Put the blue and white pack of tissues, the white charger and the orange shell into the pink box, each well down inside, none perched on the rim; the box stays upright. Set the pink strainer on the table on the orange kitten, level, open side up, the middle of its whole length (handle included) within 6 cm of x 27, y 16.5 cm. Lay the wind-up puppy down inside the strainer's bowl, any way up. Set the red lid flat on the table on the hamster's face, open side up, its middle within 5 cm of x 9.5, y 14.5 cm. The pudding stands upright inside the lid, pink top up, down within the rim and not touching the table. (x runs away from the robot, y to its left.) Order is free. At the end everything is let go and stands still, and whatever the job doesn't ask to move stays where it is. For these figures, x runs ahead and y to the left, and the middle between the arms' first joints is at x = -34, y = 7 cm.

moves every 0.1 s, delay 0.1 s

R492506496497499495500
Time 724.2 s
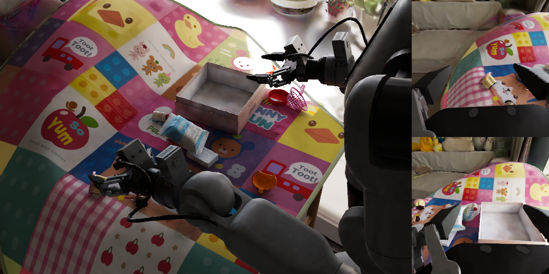C542 R532687526412523542544500590099e678670456 L449697449426528561564498577099e577690353

R485512492494498491500
R470516484491497485500
R460524478487496479500e460523594
R451521475486495478500e448490679
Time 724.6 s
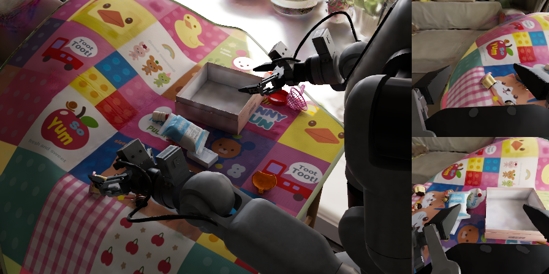C542 R522696521419547535543507590099e668675471 L449697449426528561564498577099e577690353

R452533473487492472500e419465692
R455547472485491465500e390448670
R458555477485491459500e371437643
R471551491490494462500e385438606
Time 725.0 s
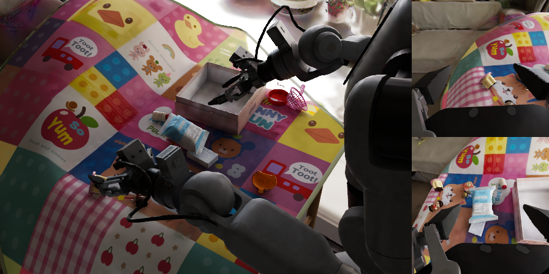C542 R504703507427567515535518592099e645671513 L449697449426528561564498577099e577690353

R480542503494496467500e404442576
R490524514499499479500e440458544
R495507517503500492500e477480517
R501504505
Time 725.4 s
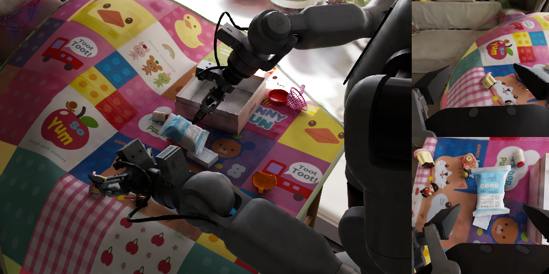C542 R498713508449585508536513592099e622658534 L449697449426528561564498577099e577690353

R501502500
hold
hold
R496508501
R492515502
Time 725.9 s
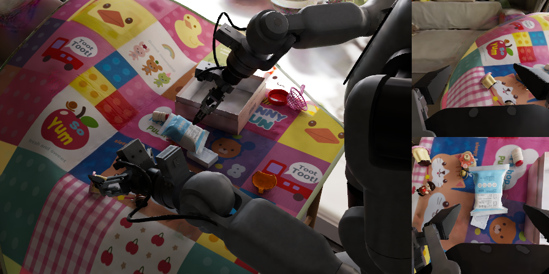C542 R498714508449586508536512593099e620657534 L449697449426528561564498577099e577690353

R486526502e486495503
R481534502e481494503
R483534505
R486530504
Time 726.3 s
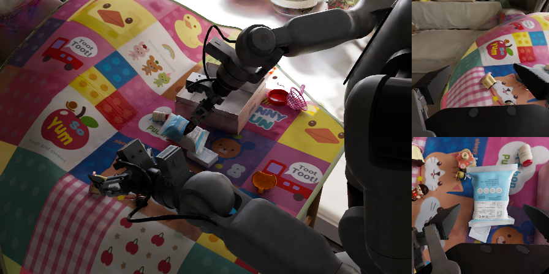C542 R491726508449586508535513593099e615656535 L449697449426528561564498577099e577690353

R490521504e486492504
R492515503e487487508
R496507504501500500460
R500503503500500500460
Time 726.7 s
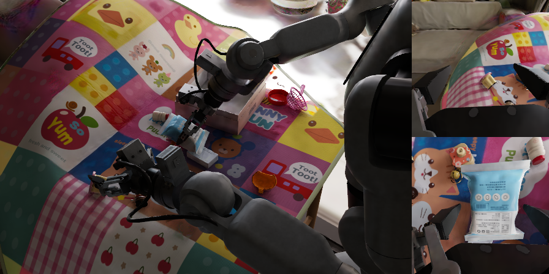C542 R488732509449586508536512593094e610655535 L449697449426528561564498577099e577690353

R499500500500500500460
R500500501500500500460
R500500501500500500460
R500500501500500500460
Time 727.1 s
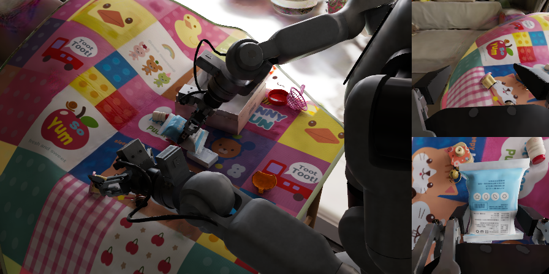C542 R488732509449586508536513593067e610655535 L449697449426528561564498577099e577690353

R500500501500500500460
R500493501
R500486501
R498473501e495481512
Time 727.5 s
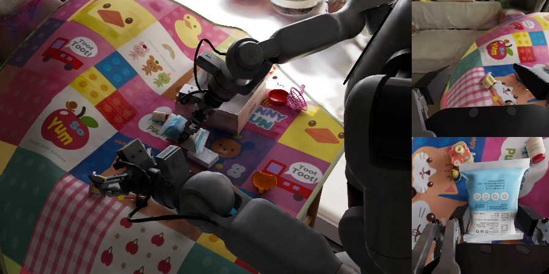C542 R489730509450586508536512593067e610653536 L449697449426528561564498577099e577690353

R497464500e494475515
R497469502
R499479499
R501491499
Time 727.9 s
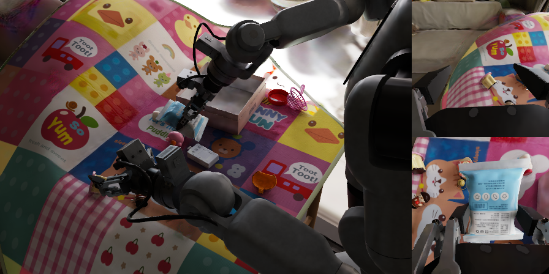C542 R488720509450586508536513593067e608647540 L449697449426528561564498577099e577690353

R498494500e497491505
R499498500e497492504
hold
hold
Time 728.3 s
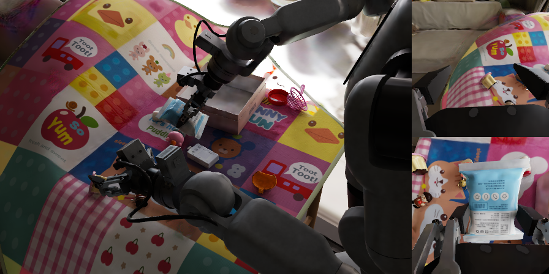C542 R488719509449586508536512593067e608645541 L449697449426528561564498577099e577690353

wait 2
R503497509500501499490
R507495519500502497490
R514492538499503495490
R518489551499504493490e512468517
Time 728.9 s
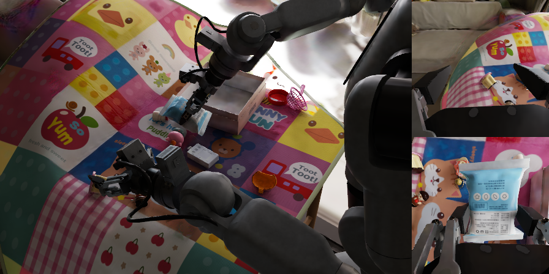C542 R492717515454588507537513592067e610641543 L449697449426528561564498577099e577690353

R520488562499506492490e512463518
R520487561499505492490
R522492560499505491490
R521494558499506492490
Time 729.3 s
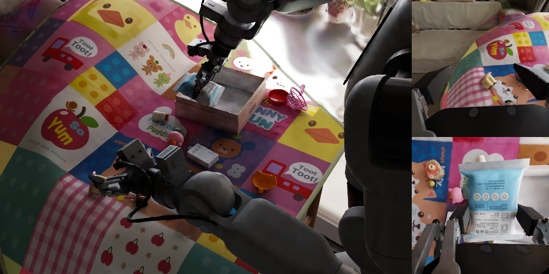C542 R501713538465593506545511589067e614628549 L449697449426528561564498577099e577690353

R516511546501504494490
R512531532501502496490e492485502
R508545511500501497490e487499499
R503544506
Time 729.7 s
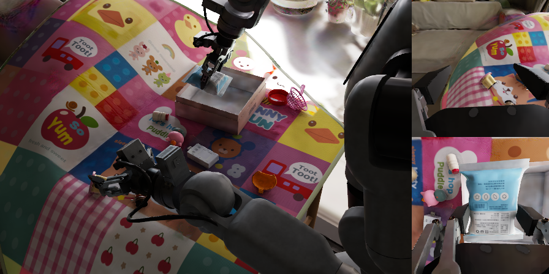C542 R505722551470595508549508587067e612618551 L449697449426528561564498577099e577690353

R502536501
R504529501
R501519502e490497499
R500514501e489492499
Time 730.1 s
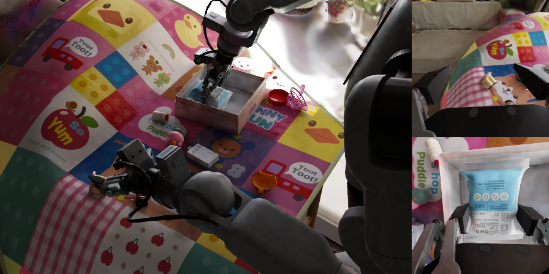C542 R505734550470595507549508587067e608620550 L449697449426528561564498577099e577690353

R501507503500500500514
R501502503500500500511
R500501502500500500508
Re495494500
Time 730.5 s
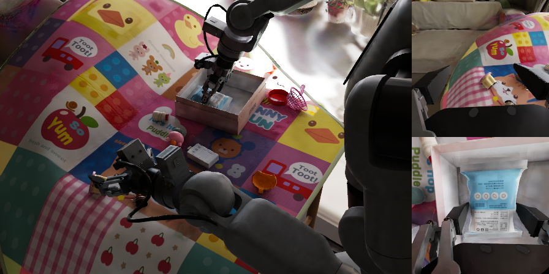C542 R505736550470595507549509587075e606619550 L449697449426528561564498577099e577690353

Re496494500
hold
hold
hold
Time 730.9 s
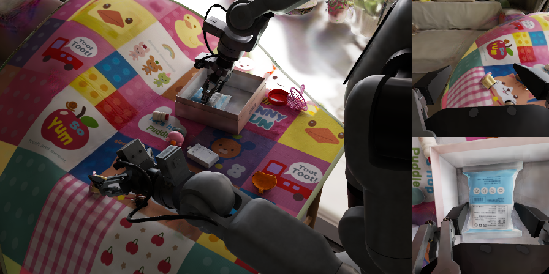C542 R505736551470595507549509587076e606617550 L449697449426528561564498577099e577690353

R500490501
R500480500
R499465497
R498456493e506474504
R493466474499501497500e489478500
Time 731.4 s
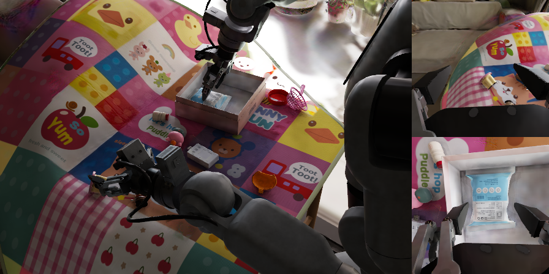C542 R505724550471595507550509586076e606613551 L449697449426528561564498577099e577690353

R493483458499502493500
R492496441497502491500
R491498440497503491500
R489498439497503491500
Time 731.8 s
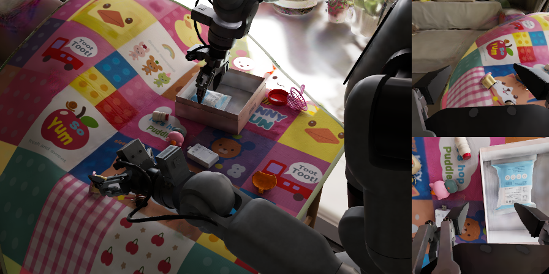C542 R504720533482598506555505583076e597609549 L449697449426528561564498577099e577690353

R489499439497503491500
R489505446497503492494
R491512450497504492494e469530479
R495513466499503494491e481534484
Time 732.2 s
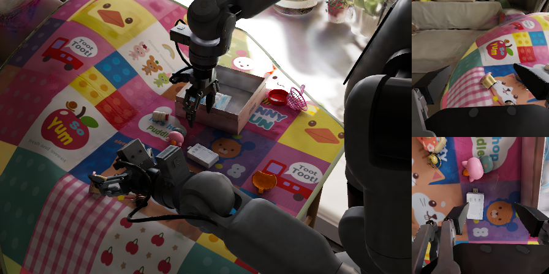C542 R499721507497600502560500580072e580612541 L449697449426528561564498577099e577690353

R496511474498502497494
R497505490
R499501498
R500500501
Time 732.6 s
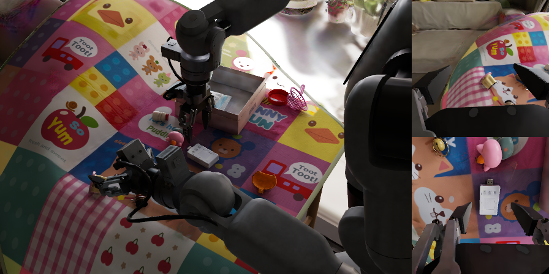C542 R498724501499600501561500579066e575619537 L449697449426528561564498577099e577690353

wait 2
R501511500499501500500
R502521499500502500500
R504532499
R502537498e503536491
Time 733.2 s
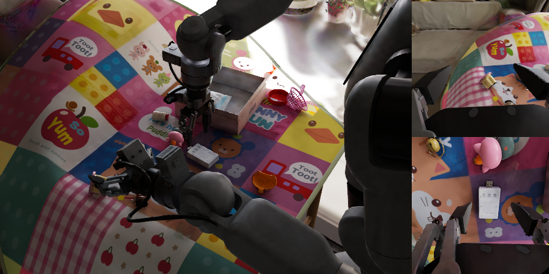C542 R498731501499600501562500578066e576624536 L449697449426528561564498577099e577690353

R503531500e505535492
R502521496
R498508498499500500460
R499502499499500500460
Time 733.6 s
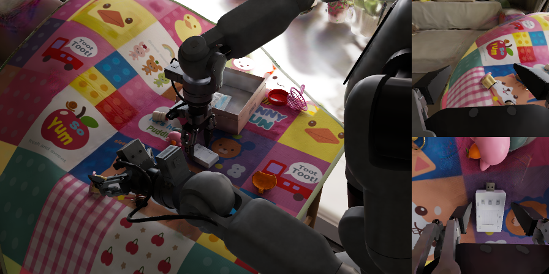C542 R499740501500600501563500578055e576632534 L449697449426528561564498577099e577690353

R499500499500500500460
R500500499500500500460
R500500499500500500460
R500500499500500500460
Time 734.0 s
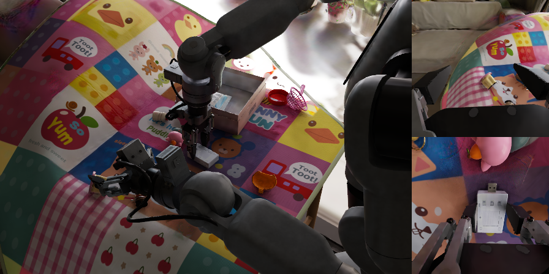C542 R499740501499600501563500578044e576631534 L449697449426528561564498577099e577690353

R500490499
R500480499
R497461499e507492508
R497448499e508488510
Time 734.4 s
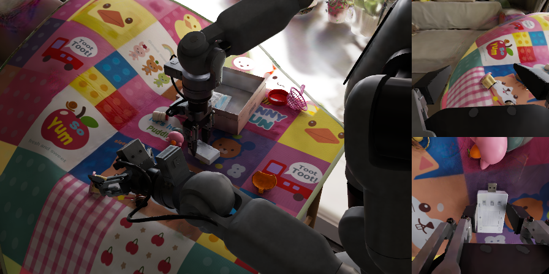C542 R500733501501600501563498578044e577629536 L449697449426528561564498577099e577690353

R496455497
R496468498
R500486499
R499494499
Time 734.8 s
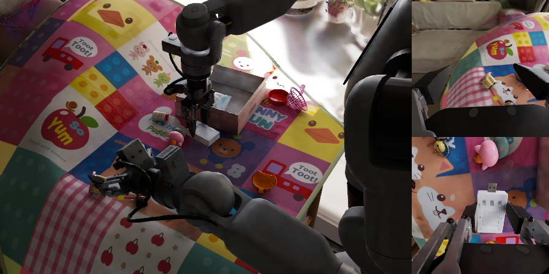C542 R499720501500600501563500578044e579626538 L449697449426528561564498577099e577690353

hold
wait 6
R505500510500503500490
R509499520501506500490
R517498538502510499490
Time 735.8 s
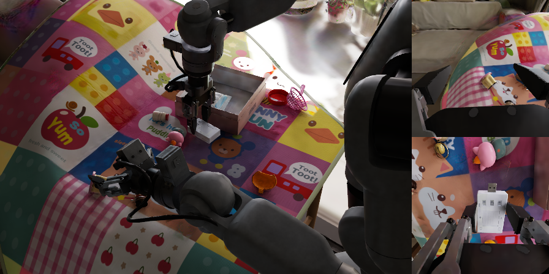C542 R500719503500600501565500576044e581625539 L449697449426528561564498577099e577690353

R523497548503512499490
R527497557504515500490
R527497556504515500490
R527497556504515499490
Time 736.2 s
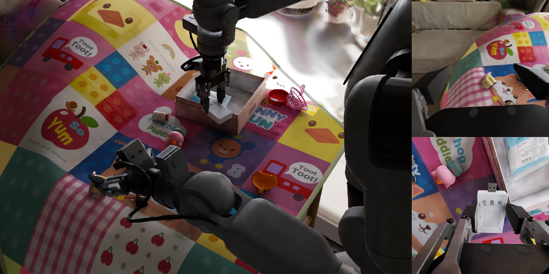C542 R512718526501600506580495560044e595623546 L449697449426528561564498577099e577690353

R527497556504515499490e532503509
R527497557504515499490e532504507
R528499557503516500490
R525505552503515500490
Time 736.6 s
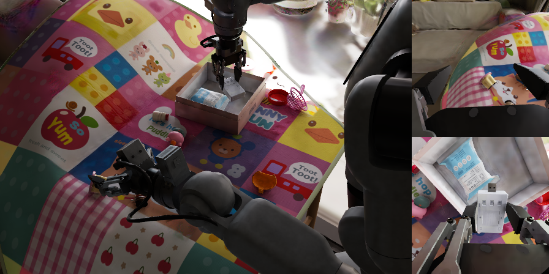C542 R523716549504599511591492541044e606622549 L449697449426528561564498577099e577690353

R523512547503513499490
R514529526501507499490
R507541512
R505538501e497523494
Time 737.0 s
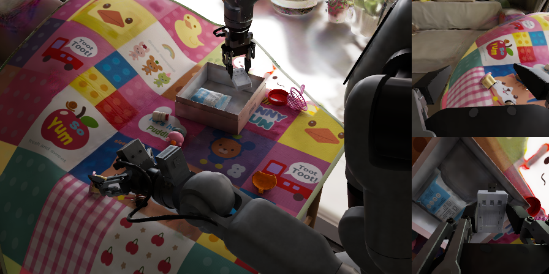C542 R528723562505599513595491530044e611623550 L449697449426528561564498577099e577690353

R504527499e498520494
R500518499
R499515500
R500514500
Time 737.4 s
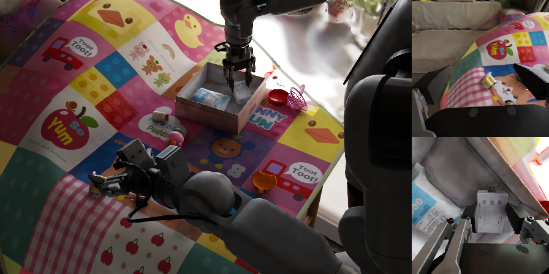C542 R529733562506599512595491529044e610630548 L449697449426528561564498577099e577690353

R502514500
R502510499500500499514
R502506499500500499510
R501503500500500500508
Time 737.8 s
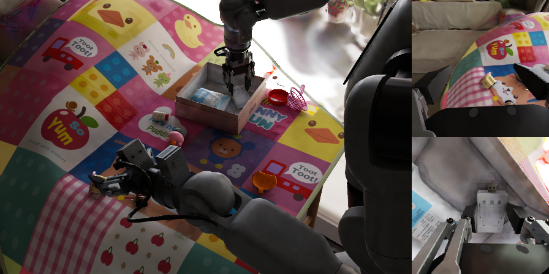C542 R529736562506599512595491529052e609631547 L449697449426528561564498577099e577690353

R502503500
R502502500
R502502500
R501502500
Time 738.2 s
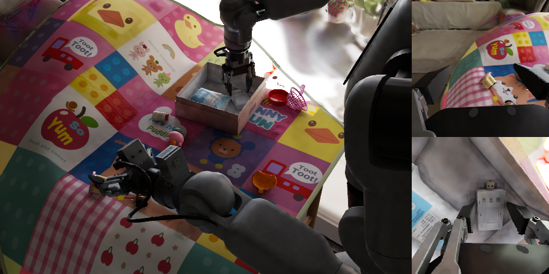C542 R529737562506599512595491529053e609631547 L449697449426528561564498577099e577690353

R501502500
R501502500
R501502500
R501502500
R501502500
R501502500
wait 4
R500490499
R500480499
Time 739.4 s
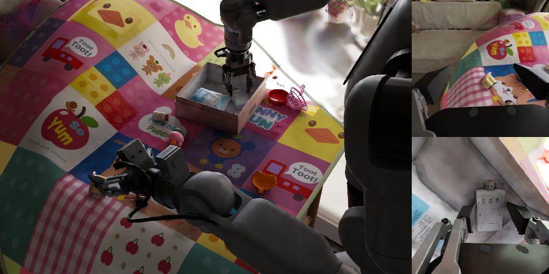C542 R530737562507599512595490529053e610630548 L449697449426528561564498577099e577690353

R501463500
R502452500
R520459498501492504500
R537471495501485506500
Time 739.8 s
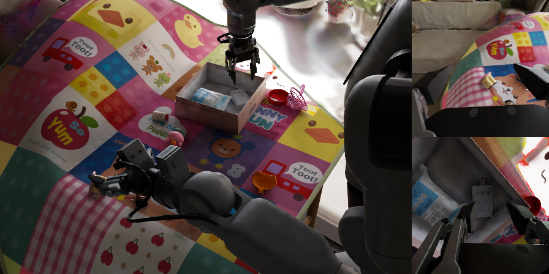C542 R533721562504599513594492533053e619625550 L449697449426528561564498577099e577690353

R547485493501485505500e565485501
R541492488501485505500e558487497
R530498489500489504511
R521500493500493502511
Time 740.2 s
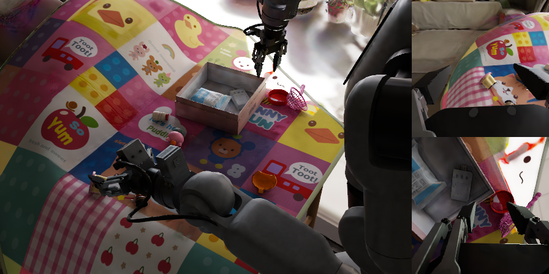C542 R550717560494599515586497551056e640619550 L449697449426528561564498577099e577690353

R520505494500493502524
R523509495500492503519
R520508495500494501518
R514506495500496500510
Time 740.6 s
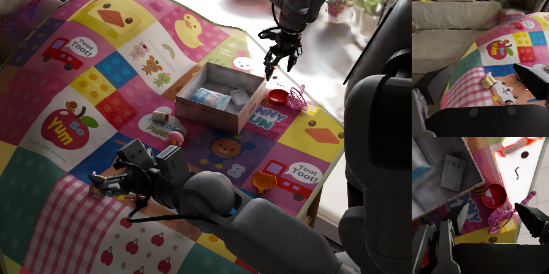C542 R558720559490598515581499559081e649616548 L449697449426528561564498577099e577690353

R504502497500498501505
R503500499
hold
hold
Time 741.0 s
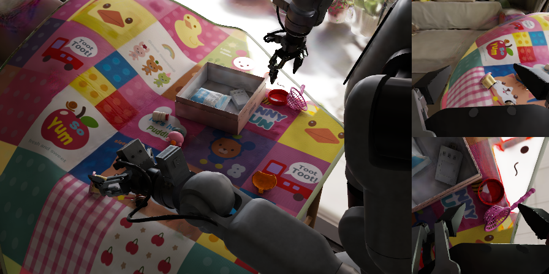C542 R559721558490598514580500560086e652615547 L449697449426528561564498577099e577690353

hold
R500503501500495500500
R501508503500491500500
R503516506500484500500
R504521508500478500500
R506522507499483499500
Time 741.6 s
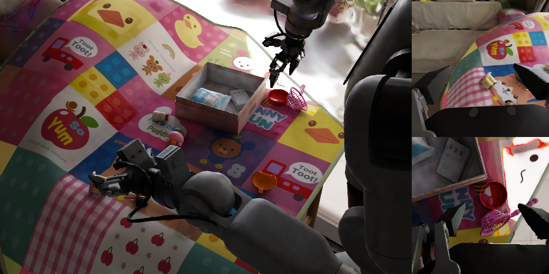C542 R558726559485598511562501578086e651614548 L449697449426528561564498577099e577690353

R504519507500489498500
R500523507501494499500
R498529505
R500526504
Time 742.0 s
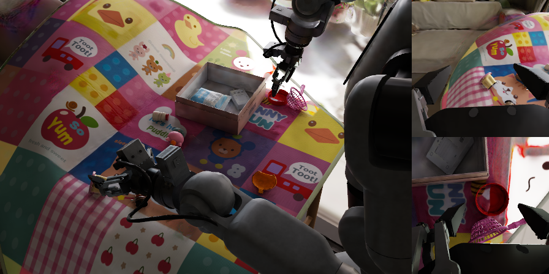C542 R558736561484598510554501584086e647613549 L449697449426528561564498577099e577690353

R500519503
R499509503500501499460e490498503
R500503502500501499460e494496502
R499500503501500500460
